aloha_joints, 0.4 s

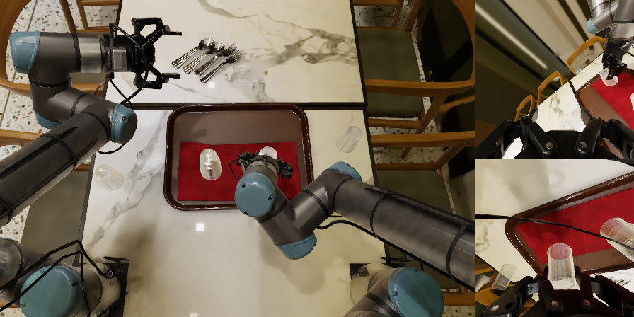R joints 130 -89 136 -158 -119 51, 343 -87 120, 55 -16 -82, 27 96 -1, 55. L joints 69 -85 120 -180 -134 -104, 514 126 341, 30 -86 -41, -70 10 -70, 87. Camera 25 -6 978, 35 0 -94, 0 -100 0
[1.202, -1.489, 2.090, -3.136, -2.339, -1.809, 0.99, 2.271, -1.547, 2.369, -2.762, -2.070, 0.884, 0.62]

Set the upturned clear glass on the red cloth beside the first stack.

[1.185, -1.455, 2.098, -3.102, -2.145, -1.603, 1.00, 2.271, -1.547, 2.369, -2.761, -2.071, 0.884, 0.16]
